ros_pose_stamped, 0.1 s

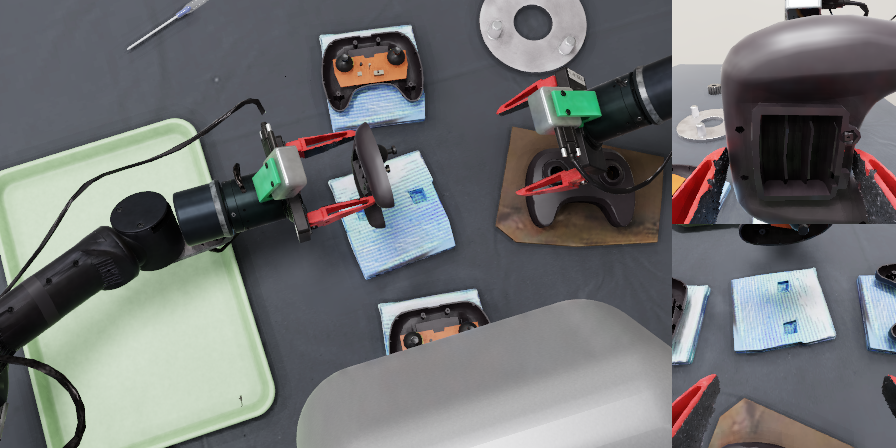R 381 -214 122, 8 77 -63, 99 -13 -2, 88. L 410 -32 138, -2 -100 -1, -100 2 0, 66. Camera 174 68 1002, 21 -7 -98, -31 -95 0
right_pose: {position: {x: 0.3810, y: -0.2137, z: 0.1220}, orientation: {x: -0.681, y: -0.592, z: -0.316, w: 0.292}}
right_gripper: {position: 0.0878}
left_pose: {position: {x: 0.4100, y: -0.0322, z: 0.1376}, orientation: {x: 0.497, y: -0.507, z: 0.494, w: 0.502}}
left_gripper: {position: 0.0662}

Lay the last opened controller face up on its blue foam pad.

right_pose: {position: {x: 0.3870, y: -0.1889, z: 0.1267}, orientation: {x: -0.631, y: -0.557, z: -0.390, w: 0.374}}
left_pose: {position: {x: 0.4101, y: -0.0320, z: 0.1378}, orientation: {x: 0.497, y: -0.507, z: 0.493, w: 0.502}}
left_gripper: {position: 0.0259}
